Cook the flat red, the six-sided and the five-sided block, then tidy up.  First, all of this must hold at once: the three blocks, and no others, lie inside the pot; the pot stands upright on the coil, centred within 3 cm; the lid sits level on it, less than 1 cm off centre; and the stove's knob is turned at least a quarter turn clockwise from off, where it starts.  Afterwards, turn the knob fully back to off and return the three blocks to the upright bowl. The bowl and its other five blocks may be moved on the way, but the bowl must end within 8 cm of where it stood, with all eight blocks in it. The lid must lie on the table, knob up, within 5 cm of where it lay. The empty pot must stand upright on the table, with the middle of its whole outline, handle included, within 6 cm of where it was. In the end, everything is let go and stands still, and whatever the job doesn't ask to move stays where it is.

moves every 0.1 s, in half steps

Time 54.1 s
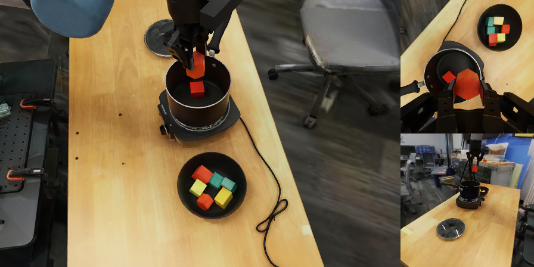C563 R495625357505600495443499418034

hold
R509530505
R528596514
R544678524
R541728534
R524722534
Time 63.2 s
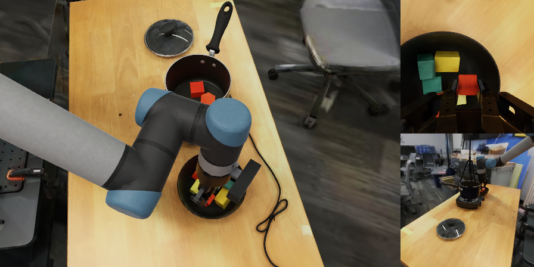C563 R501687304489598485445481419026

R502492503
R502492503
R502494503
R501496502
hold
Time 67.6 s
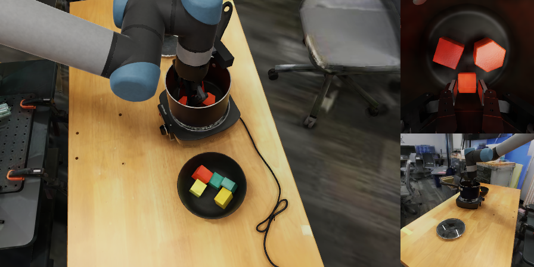C563 R488673363485599492550501413038

R500500500500500500511
hold
hold
R504450512500496497500
R505342539503490490500
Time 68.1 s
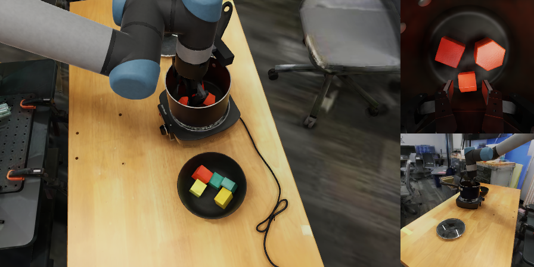C563 R488668365486599492551500414044

R493242563506482485500
R490304549506488488500
R483364533504490492500
R493444513
R496456511
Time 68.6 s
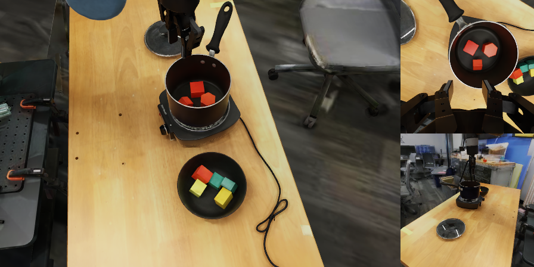C563 R486634373493600494558499418044

R501492502
R501494502
R501494502
R501494502
R501496502
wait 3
R505520532
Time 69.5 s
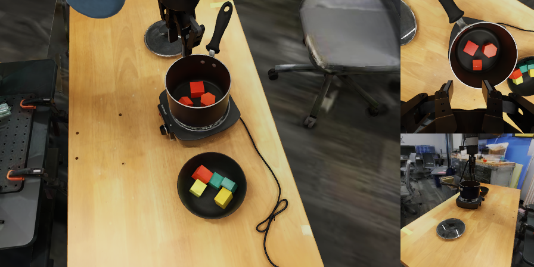C563 R486634374494600495558499418044

R510576614502496496500
R501648720505492494500
R494622675504494495500
R465646707505494496500
R431668731505492496500
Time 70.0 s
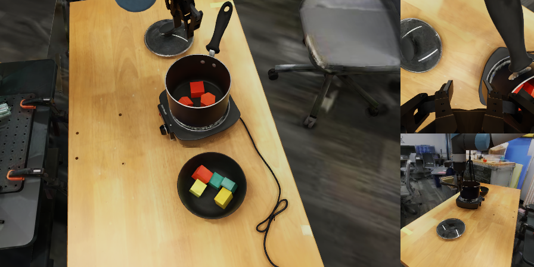C563 R484660414499600497561499421044

R435646700504492499500
R428620655504494499500
R441586604
R451572584
R483524518
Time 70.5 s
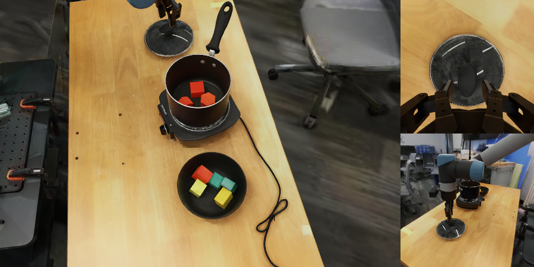C563 R471681445500600500564500423044

R498510497
R498510497
R499508498
R499508498
R499506498
R499504498
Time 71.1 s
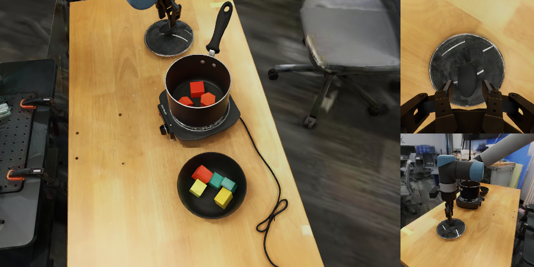C563 R471682444500600500564500423044

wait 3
R500520500
R500552500500504500500
R498566501500506500500
R498542501
R500514500
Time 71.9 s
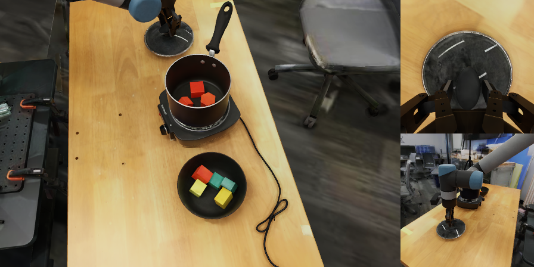C563 R471691444500600500562500422044

hold
hold
hold
R501498502500500500460
R501498502500500500460
R500498500500500500460
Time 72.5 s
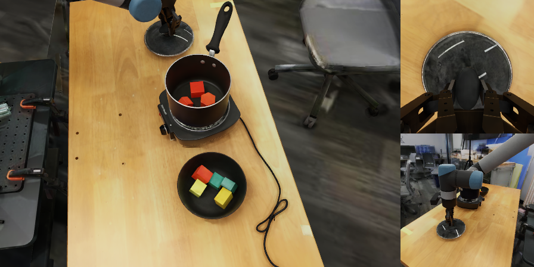C563 R471691444500600500562500422034

R498500501500500500466
R498500501500500500466
R500500500500500500466
R507470482
R521396436
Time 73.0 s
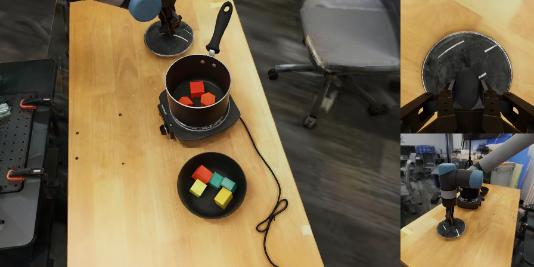C563 R471688442499600500562500422034

R530300373500496500490
R522232323
R508312377
R486320377500496497490
R468332383
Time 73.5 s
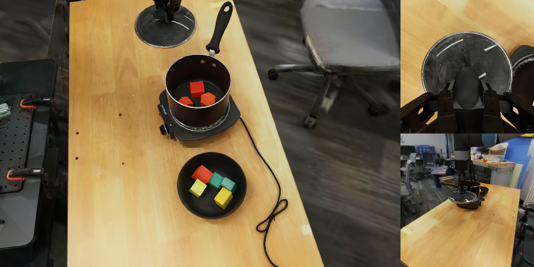C563 R472645412498600500564501424034

R464330381
R480418445
R496472485
R502490499
R502490499
R502490499
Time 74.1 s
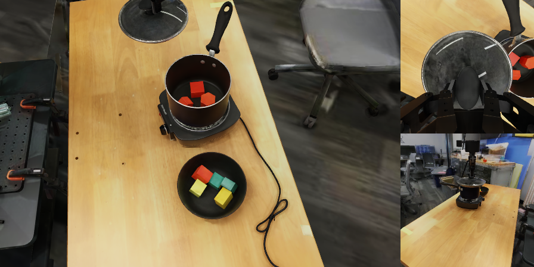C563 R469630402499600500565501424034

R502490499
R500494500
R500496500
hold
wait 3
R537514463500496500490
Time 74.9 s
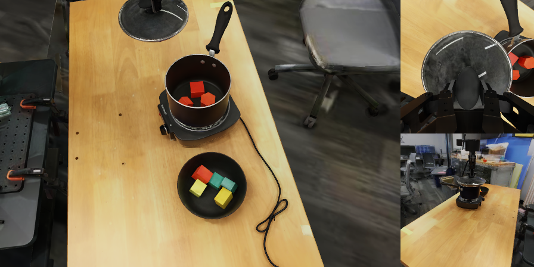C563 R469629402500600500565500424034

R616546375500494500490
R675580285500492500490
R626562336
R578548382500496500490
R528522455
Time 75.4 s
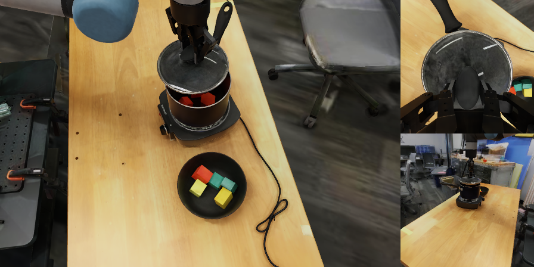C563 R493639372500600500568500427034

R521518466
R500504500
R500504500
R500504500
R500504500
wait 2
R500514500
R500532500
R500540500
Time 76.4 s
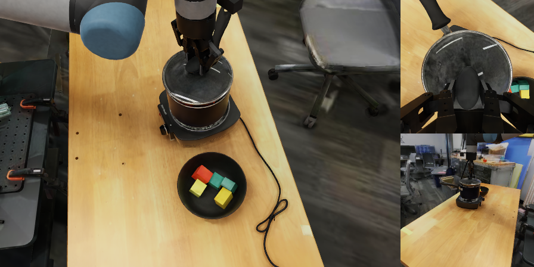C563 R495645368500600500569500427034

R500526500
R500510500
hold
hold
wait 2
R499500498500500500514
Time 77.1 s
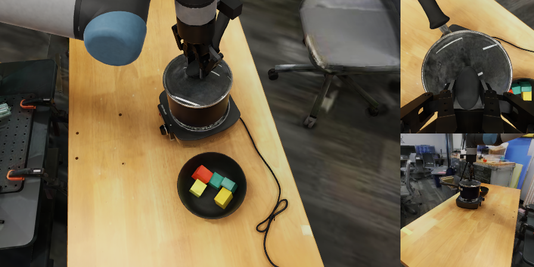C563 R495647368500600500569500427034

R499500498500500500510
R500498500500500500510
R500498500500500500506
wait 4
R499498498499500498500
R496494498495500494500
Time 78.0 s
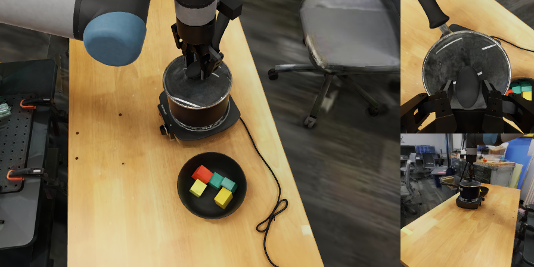C563 R495647368500600500569500427044

R491488495488498484500
R484480489482498476500
R479472486475498468500
R472464484473500462500
R461456482470502458500
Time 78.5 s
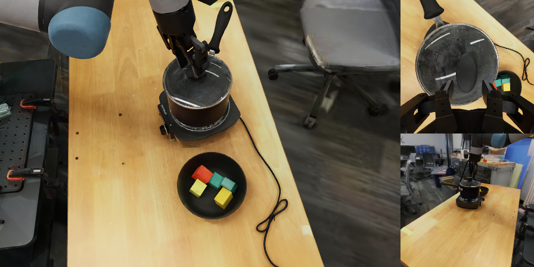C563 R491642364522596483566472430044

R451448480470504455500
R441442480472508454500
R433438479476508453500
R424436478477510454500
R419440477480510458500
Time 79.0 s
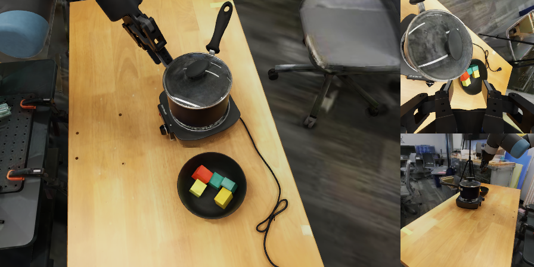C563 R478630360550579464548440436044

R420446479482512461500
R427456481489510466500
R443466486492508473500
R463478491495504484500
R485490497497502492500
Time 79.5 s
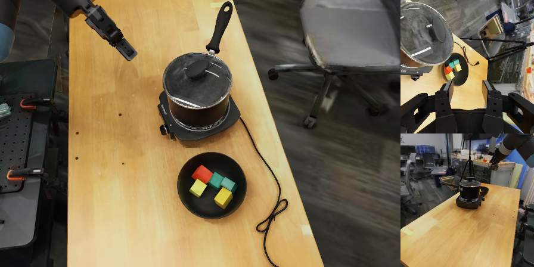C563 R463621355564560453526425440044

R494496499
hold
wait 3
R504508502
R512534503
R525570503
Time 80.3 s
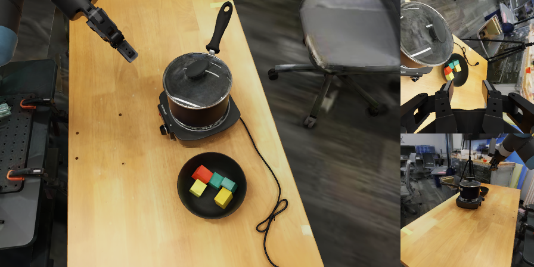C563 R464624356565560453526424440044

R531606504
R531634504
R522654503
R510664500
R496664498
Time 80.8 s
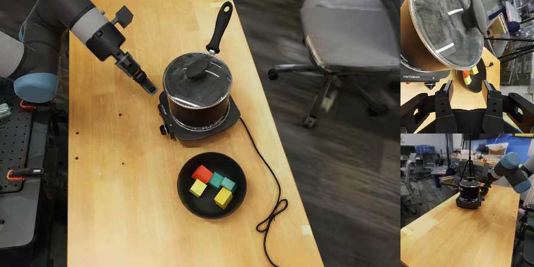C563 R469656356565559453525424440044

R484654495
R474638495
R468614495
R471586495
R480554498
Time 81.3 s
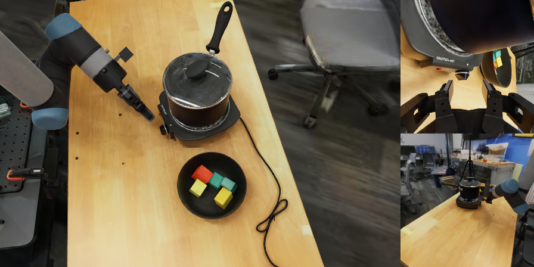C563 R464682355565559453526424440044

R492526499
R499508498
R499504498
R499504498
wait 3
R508508494501498502494
R516516488501498502494
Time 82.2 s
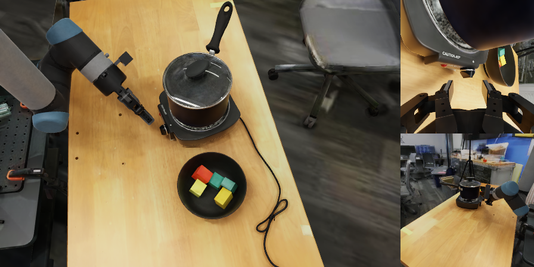C563 R464685355565560453526425440041

R522518486500498500494
R520516487
R519514488
R516514488
R515512491
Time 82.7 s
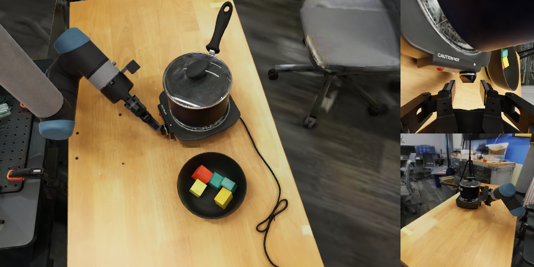C563 R467688352565560453527425440038

R514510492
R514510492
R511510491
R508506494
R509504495
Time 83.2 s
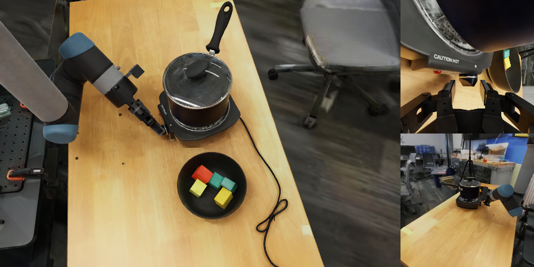C563 R470690350565560453527425440038

R509504495
R509506495
R506506495
R505504496
R503502498
